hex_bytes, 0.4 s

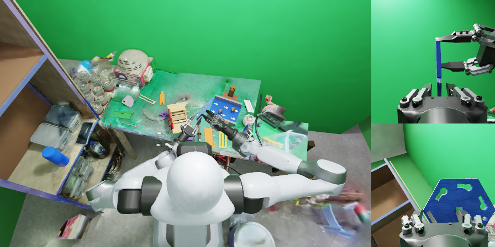R 101 886 545, -80 -34 50, 27 55 79, 67. L 79 944 563, 58 -24 77, 80 34 -50, 29. Camera 1247, 1 88 48, 100 -1 0

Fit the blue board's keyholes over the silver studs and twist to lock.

8008008008008008006727FF80481B800800800FFF
